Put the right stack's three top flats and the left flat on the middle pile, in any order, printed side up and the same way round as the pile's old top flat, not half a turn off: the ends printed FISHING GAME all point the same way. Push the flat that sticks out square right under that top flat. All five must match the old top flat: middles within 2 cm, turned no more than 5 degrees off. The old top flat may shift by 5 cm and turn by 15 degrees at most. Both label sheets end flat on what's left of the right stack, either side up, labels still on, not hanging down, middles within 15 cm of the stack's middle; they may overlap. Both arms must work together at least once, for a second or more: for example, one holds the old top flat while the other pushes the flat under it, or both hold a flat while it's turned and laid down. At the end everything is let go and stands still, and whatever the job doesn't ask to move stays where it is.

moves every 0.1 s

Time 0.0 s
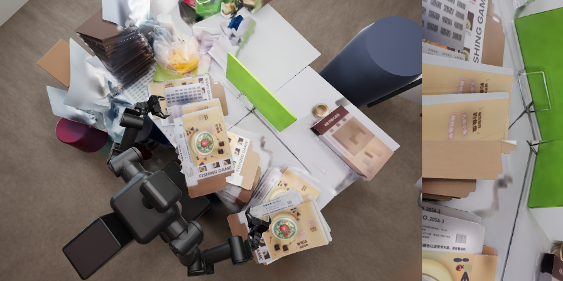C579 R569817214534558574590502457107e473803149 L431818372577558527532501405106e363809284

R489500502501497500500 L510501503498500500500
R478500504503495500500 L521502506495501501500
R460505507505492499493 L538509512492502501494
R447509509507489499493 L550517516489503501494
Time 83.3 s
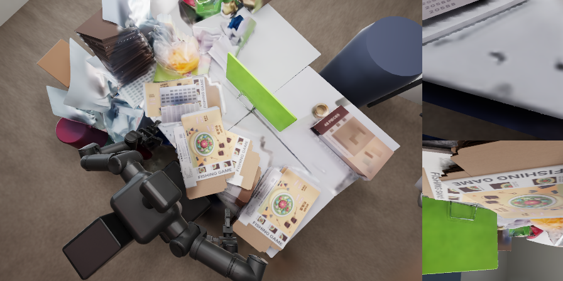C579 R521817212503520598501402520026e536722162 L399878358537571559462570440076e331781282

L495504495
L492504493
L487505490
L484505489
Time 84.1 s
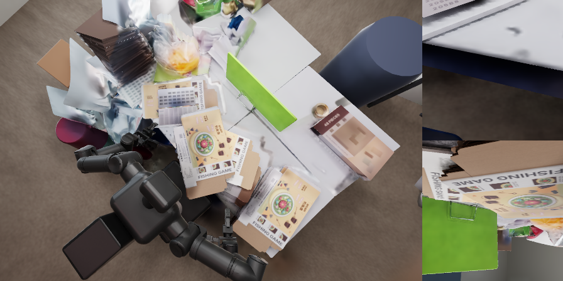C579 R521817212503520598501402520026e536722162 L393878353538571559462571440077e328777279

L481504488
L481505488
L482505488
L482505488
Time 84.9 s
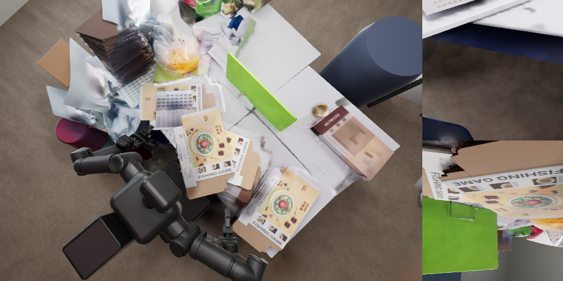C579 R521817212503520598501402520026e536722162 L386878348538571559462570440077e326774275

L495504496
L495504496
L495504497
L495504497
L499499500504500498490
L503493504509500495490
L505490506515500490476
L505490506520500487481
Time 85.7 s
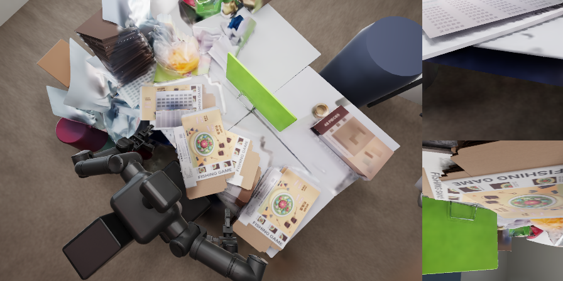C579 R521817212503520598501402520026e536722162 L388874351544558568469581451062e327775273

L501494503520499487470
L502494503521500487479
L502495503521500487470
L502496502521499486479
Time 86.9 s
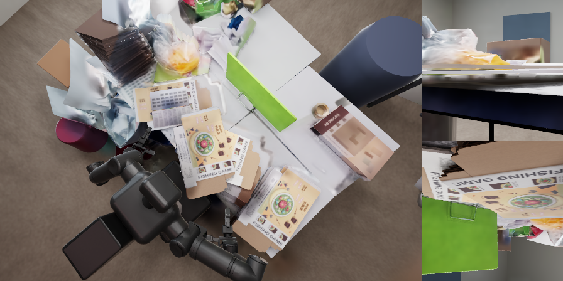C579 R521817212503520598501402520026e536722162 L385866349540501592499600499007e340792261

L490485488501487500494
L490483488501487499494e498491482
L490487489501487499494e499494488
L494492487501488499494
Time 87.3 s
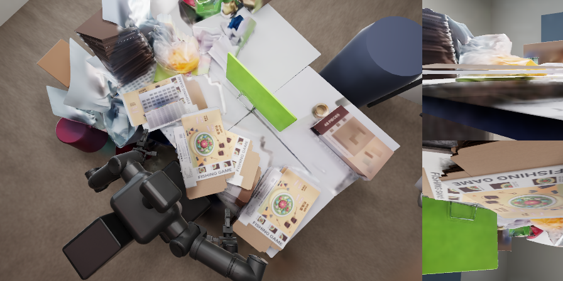C579 R521817212503520598501402520026e536722162 L380862344521501598499600499007e341790252

L493495487501487499494
L492496488501487499494e506502491
L495497491501490499494e500501502
L501497494501494500494
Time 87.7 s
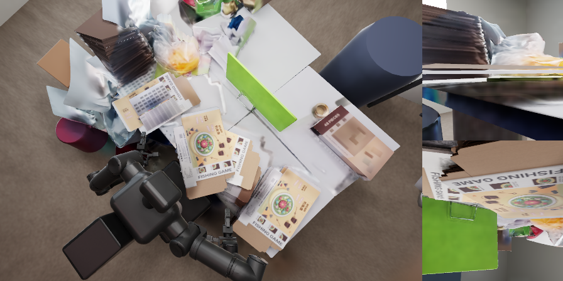C579 R521817212503520598501402520026e536722162 L376862339504501600499600499007e343790249

L502497498
L502497500e499500503
L502496501e497499504
L503496502
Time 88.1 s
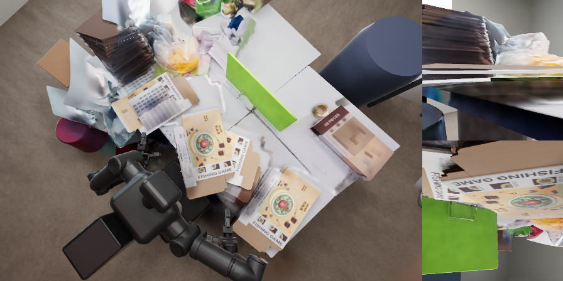C579 R521817212503520598501402520026e536722162 L376862339502501600499600499007e344791249

L502497501
L501497501
L501497501
L501498501
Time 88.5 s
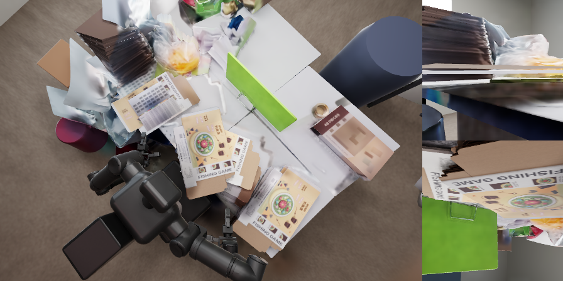C579 R521817212503520598501402520026e536722162 L377861339502501600500600499007e343790249

hold
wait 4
L500490500
L500480500
L499466500e478476504
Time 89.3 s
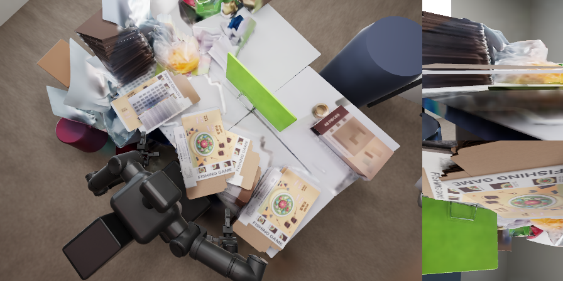C579 R521817212503520598501402520026e536722162 L377855339502500600500600500007e341787248

L498455499e473468506
L504453496500503499494
L505459492499504499494
L513471487499510501494
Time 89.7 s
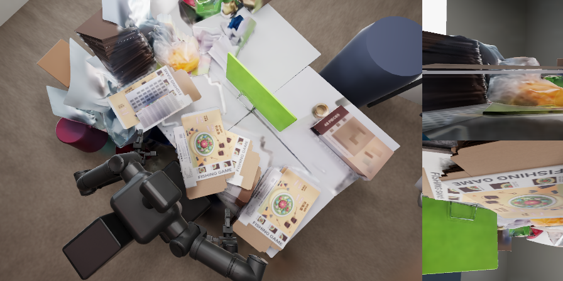C579 R521817212503520598501402520026e536722162 L379836338507499600500600501007e332775250

L521481482499516501494
L526492478499519500494e482476522
L527495478499520500494e485480525
L525497483499521500494
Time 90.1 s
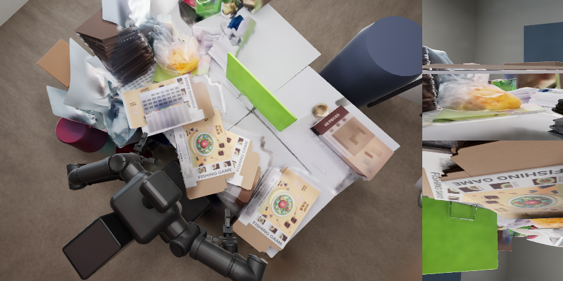C579 R521817212503520598501402520026e536722162 L391832330534499594501600501007e325766259

L521498487499521501494
L517499494500521501494
L513500498500521501494
L511501502500521501494
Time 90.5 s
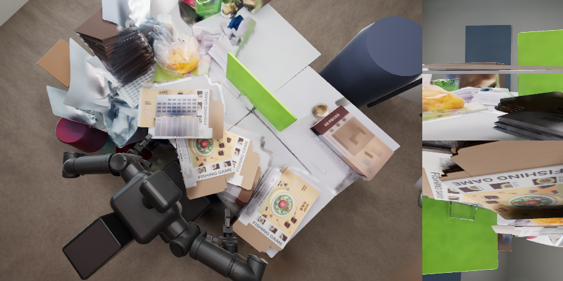C579 R521817212503520598501402520026e536722162 L399831328562499579501600500007e322759273

L510501503500520502494
L510501504500520502494
L510501504500521501494
L511501506500521501494
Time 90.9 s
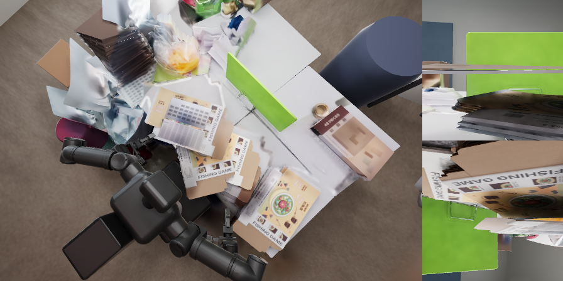C579 R521817212503520598501402520026e536722162 L404830329583499556501600500007e322754291

L513502507500520501494
L515502507500520501494e511496536
L517503508501520501494
L519503510501520501494
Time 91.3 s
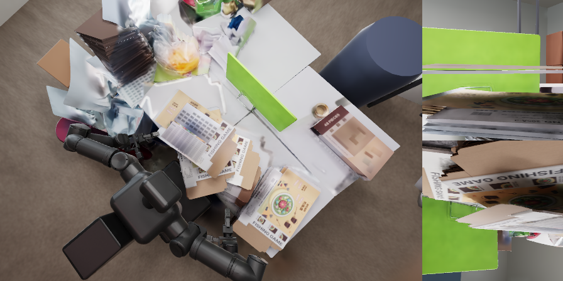C579 R521817212503520598501402520026e536722162 L412831331596499529501600500007e327752307

L521503511500520501494
L524503511501520500494
L525503512501520500494
L528503513501521501494
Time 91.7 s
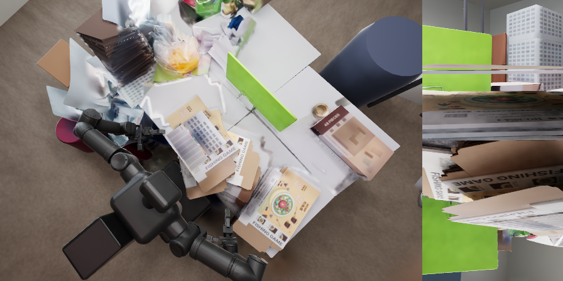C579 R521817212503520598501402520026e536722162 L422832334600499498501600500007e339753324

L528504514501520501494
L529503514501520500494
L527505511500520501494
L521506509500515502494
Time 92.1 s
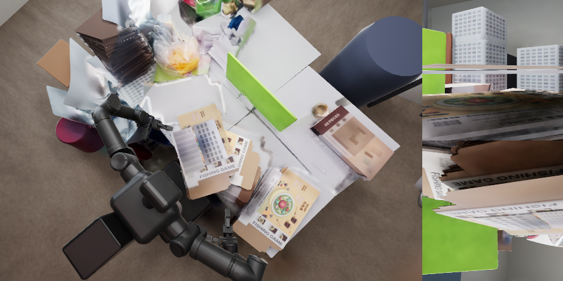C579 R521817212503520598501402520026e536722162 L434832338595499470501600500007e361752341

L514506507501511502494
L506503505500505501494
L502502503
L499502502
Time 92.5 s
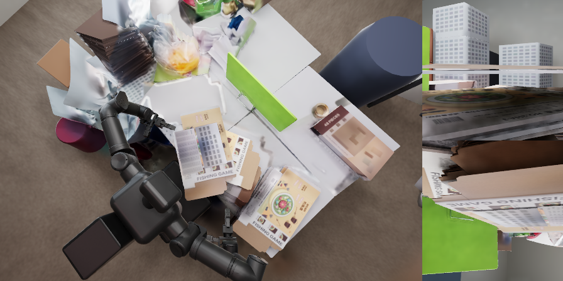C579 R521817212503520598501402520026e536722162 L437833339593500462500600500007e368753345

L499501502
L500500502
L500500502
L500500502
hold
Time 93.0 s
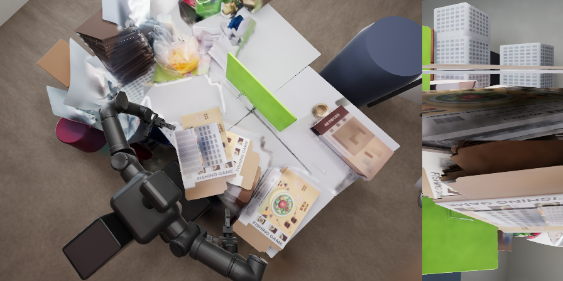C579 R521817212503520598501402520026e536722161 L436833340593500463500600500007e368753345

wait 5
R497500503 L500504502501500501494
R495500506501502500500 L500507503502500503494
R490500511503505500500e492509479 L500512503502500505507
R487501515503506499500e490513473 L500514503502499506500
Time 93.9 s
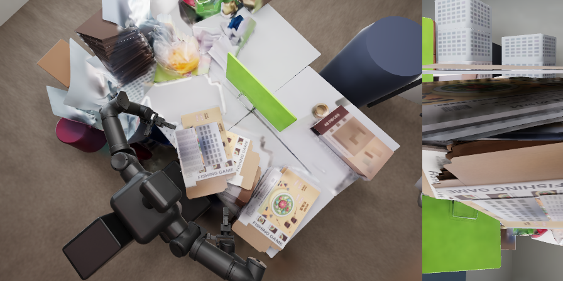C579 R518818215507519598501402519026e534725157 L437837341593505464495600503007e368752345

R487500516504506499500 L500511500503500510514e488496496
R487500516504506500500 L500506498505500512510
R486501516504507500500 L504498500507500514518
R485500516504506500500 L505497499507500517512
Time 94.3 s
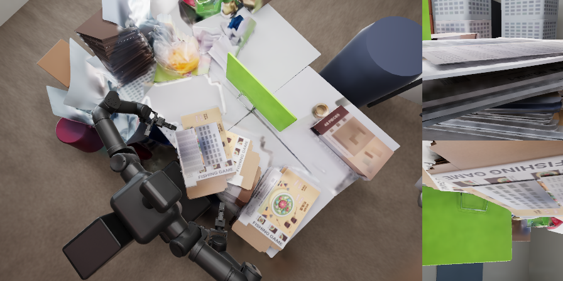C579 R513819222516514598501401514026e530733148 L436841341589530465472596510024e358750340

R486501516503506500500 L505495501507499516514
R486501516503507500500 L505496501507500515509
R486500516504507500500 L498496505506500509505
R487501515504506500500 L488497508504500504500
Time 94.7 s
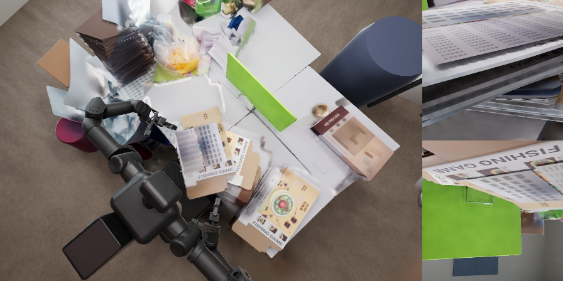C579 R507819228525509596501400509026e522745138 L435840341581549468455587518035e345754331

R487501515504507500500 L480500509
R488502514503507500500 L477500511
R489502513503507500500 L480502509
R489502514503507499500 L485503506
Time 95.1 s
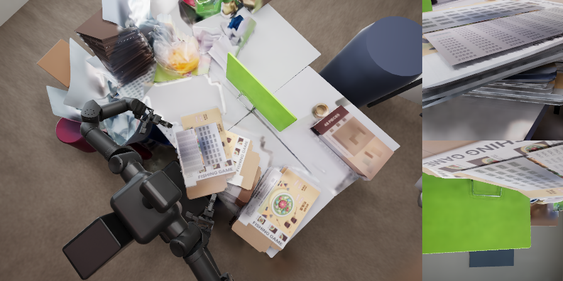C579 R501820235533505594500400505026e506759128 L428840345581549469454587518035e342756327

R488502515504507500500 L484500504
R488502515504507500500 L480497503
R490502511502505500500 L468492506500496500500
R494502508502504500500 L459488509500493500500
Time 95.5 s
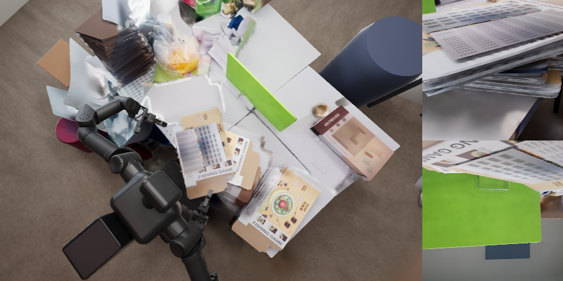C579 R497821240541501591500400501026e492770125 L418837347582549471454587517035e336757319

R497501504 L454487513500484498500
L453485515500478497500
L451487513499475497500
L453486514500475496500e481505447
